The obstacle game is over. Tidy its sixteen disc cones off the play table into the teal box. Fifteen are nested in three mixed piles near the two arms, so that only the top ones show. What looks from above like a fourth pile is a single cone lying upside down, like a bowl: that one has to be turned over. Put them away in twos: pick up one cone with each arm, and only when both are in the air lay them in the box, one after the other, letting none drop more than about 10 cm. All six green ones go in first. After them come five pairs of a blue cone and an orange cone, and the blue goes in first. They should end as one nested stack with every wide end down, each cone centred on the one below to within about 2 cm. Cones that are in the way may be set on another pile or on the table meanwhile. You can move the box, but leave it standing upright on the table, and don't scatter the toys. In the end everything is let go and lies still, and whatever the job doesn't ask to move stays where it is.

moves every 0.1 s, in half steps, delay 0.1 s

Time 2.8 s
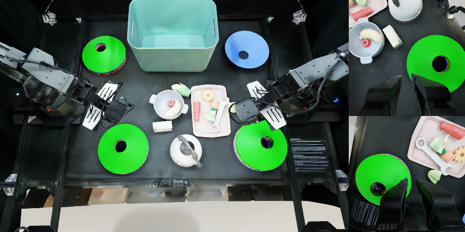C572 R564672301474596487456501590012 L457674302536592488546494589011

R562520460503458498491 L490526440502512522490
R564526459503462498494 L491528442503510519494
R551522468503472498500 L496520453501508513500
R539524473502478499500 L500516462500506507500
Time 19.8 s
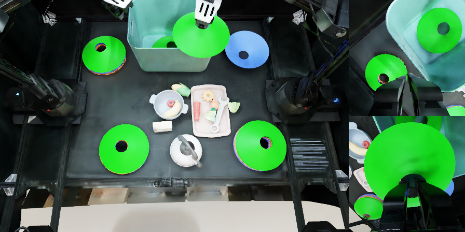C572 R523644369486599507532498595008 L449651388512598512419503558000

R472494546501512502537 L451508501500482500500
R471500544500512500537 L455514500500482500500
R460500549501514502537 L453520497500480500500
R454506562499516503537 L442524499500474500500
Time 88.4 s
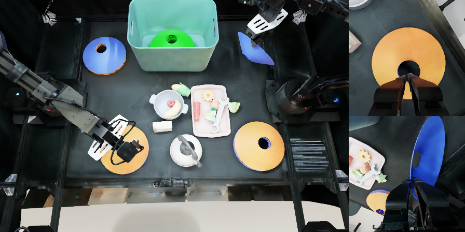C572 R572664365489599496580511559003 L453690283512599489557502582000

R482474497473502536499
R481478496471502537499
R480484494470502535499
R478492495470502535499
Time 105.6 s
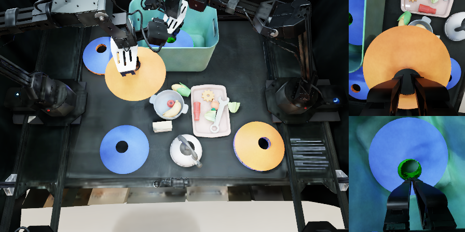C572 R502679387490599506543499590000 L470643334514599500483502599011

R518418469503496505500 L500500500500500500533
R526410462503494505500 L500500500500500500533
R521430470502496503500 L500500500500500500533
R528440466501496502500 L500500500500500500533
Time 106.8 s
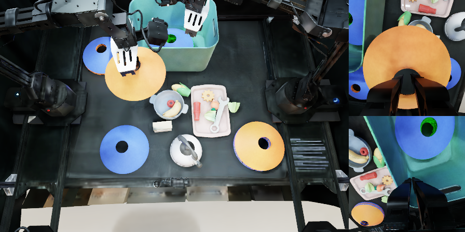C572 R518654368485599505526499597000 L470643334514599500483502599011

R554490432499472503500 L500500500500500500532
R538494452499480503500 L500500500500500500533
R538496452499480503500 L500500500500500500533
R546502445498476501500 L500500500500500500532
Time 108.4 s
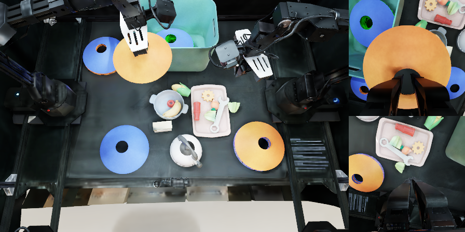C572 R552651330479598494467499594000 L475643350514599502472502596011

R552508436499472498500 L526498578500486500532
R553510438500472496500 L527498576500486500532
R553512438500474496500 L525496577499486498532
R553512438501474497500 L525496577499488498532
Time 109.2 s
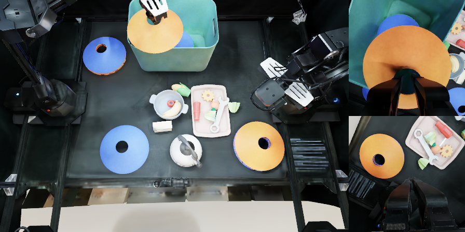C572 R570652309480597486437498578000 L484643378512599504456502590011

R544532446502476496500 L525514565501490497532
R544542446502476496500 L528534556501492497532
R537542453503478498500 L527540542502494499532
R529550460503484498500 L528550522501498497532
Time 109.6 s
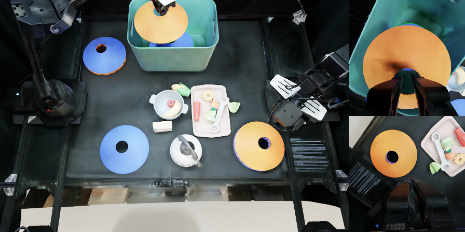C572 R577656300482597482426498567000 L488648389512599504450502587011

R527560464503490498500 L525560510501502497532
R526566462502492496500 L523568502500502500532
R522576467502494496500 L525574498500504500532
R516584473 L526576496500504500532
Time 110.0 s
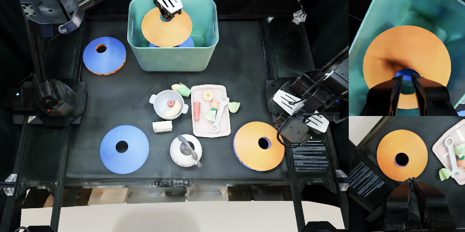C572 R582665294482596480422499562000 L492659393513599505449502586011

R513584480505500497500 L523572492500504500532
R509558487505500497500 L519546488500504500532
R507550493505500497500 L512538490502504499532
R504550495 L508536490502504499532
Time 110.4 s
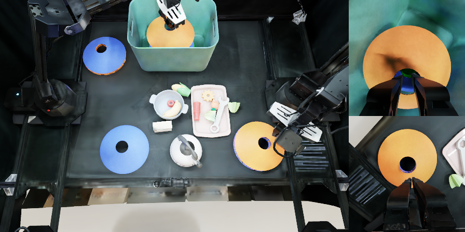C572 R584675290483596480421499562000 L495671394512599505450502587011

R504552495 L506536491500504500532
R503546498 L507530489500504500532
R503538498 L505524490500504500532
R503534498 L505518490500504500532
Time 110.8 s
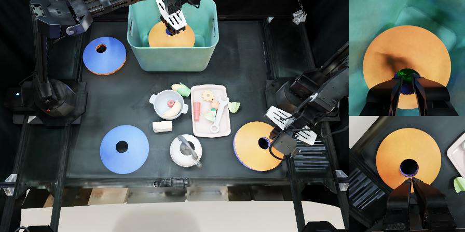C572 R584681289483596480421499562000 L496677393513599505450502587011

R503530498 L504514491500502500532
R504530500 L504514491500502500532
R504528500 L505514490500502500532
R503524501 L504508491502504499532
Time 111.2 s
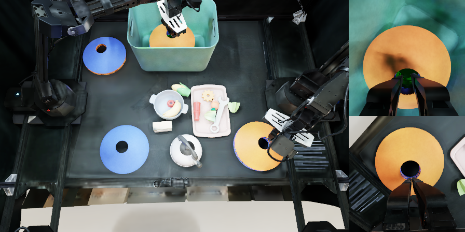C572 R584685289483596480421499562000 L497680393513599504451502587011

R504520502 L502504492502504499487
R504516502 L502502492500502500487
R504514502 L502498492500502500492
R504512502 L502498492
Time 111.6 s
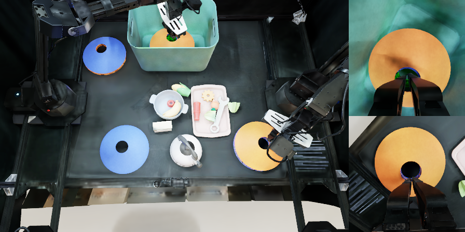C572 R584686288483596480421499562000 L497682393513599504451502587000

R502512503 L502496492
R500500500500500500500 L500500500500500500500
R500500500 L500500500
hold
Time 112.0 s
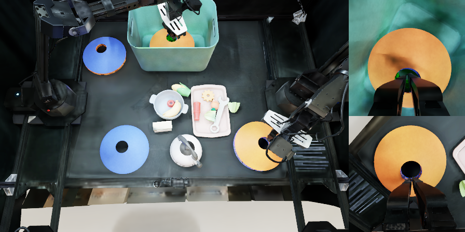C572 R584687289483597481421499562000 L497683393512599504451502587000

L501494502
L500494500
L500494500
L487452499
L475412497502498499500
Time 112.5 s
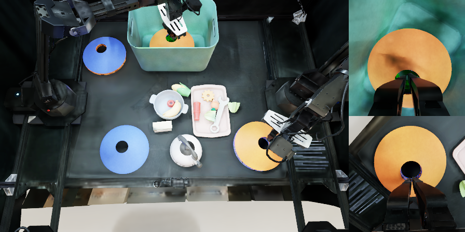C572 R584687289483597481421499562000 L497683393512599504451502587000

L453380497502496496500
L437368495503494493500
L419380495503492493500
L402402491501492497500
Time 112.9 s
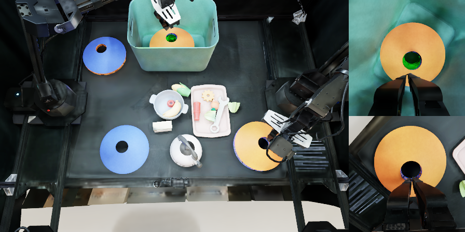C572 R584687289483597481421499562000 L489666392512599505448502586000

L405428489501484497500
L412448487502476499500
L428466487502476499500
L427478489502476499500
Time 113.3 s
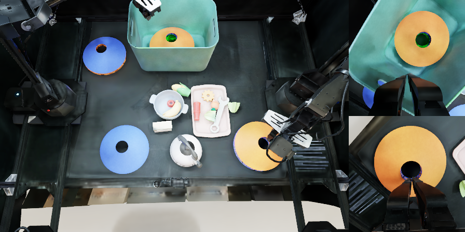C572 R584687289483597481421499562000 L473655391513599507439502580000

L420484489502472499500
L420488494502472499500
L419494492502472499500
L418500490502472499500
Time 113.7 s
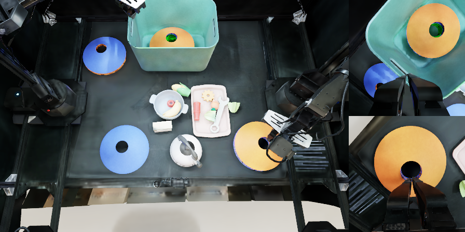C572 R584687289483597481421499562000 L459652389512599510427502568000

L418500490502472499500
L416506491502470499500
L416514491502468499500
L426516492500472500500
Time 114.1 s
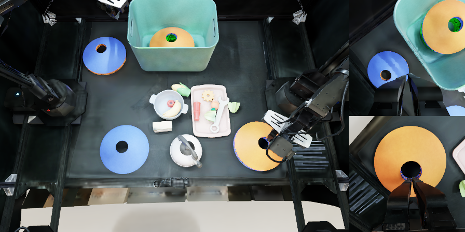C572 R584687289483597481421499562000 L445652388512598513416503554000

L432526493500470500500
L429538493500466500500
L445534495500474500500
L452546495499486503500
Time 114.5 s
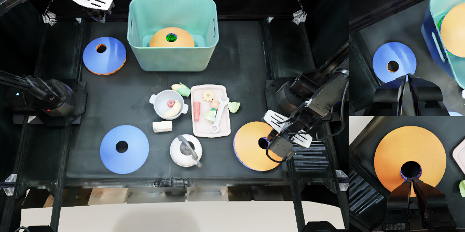C572 R584687289483597481421499562000 L432655386511598516407504537000

L455560496499492503500
L453568497
L460576500
L470584498
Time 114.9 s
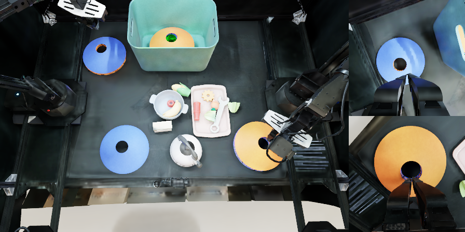C572 R584687289483597481421499562000 L424664386510598518405504531000

L476582496
L483560496
L489552498
L492552495
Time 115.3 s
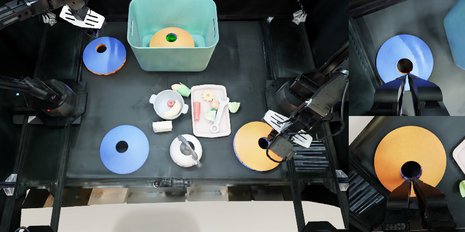C572 R584687289483597481421499562000 L421675386510598519405504531000

L493552497
L493546497
L492542495495500503500
L492536495
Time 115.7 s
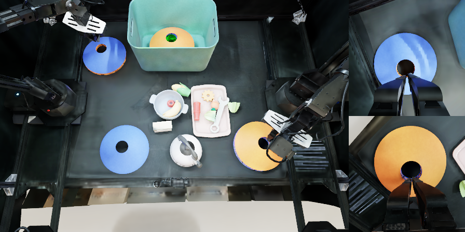C572 R584687289483597481421499562000 L420681386511598519405504531000

L492532495495502503500
L495532496
L494532494495502503500
L494530494
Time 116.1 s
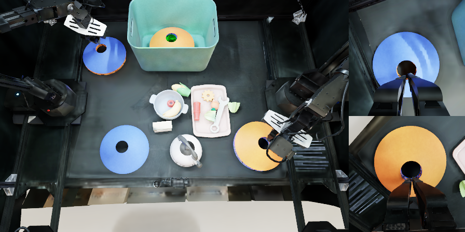C572 R584687289483597481421499562000 L420684386511598519405504531000

L494524494
L494520494
L497516495
L496516493
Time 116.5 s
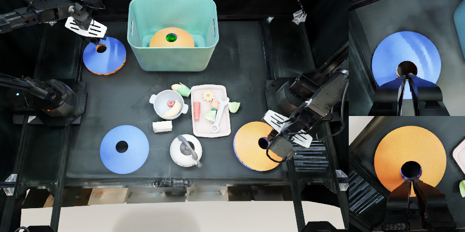C572 R584687289483597481421499562000 L420686386511598519405505531000

L497514495
L496514493
L498510497
L498506497
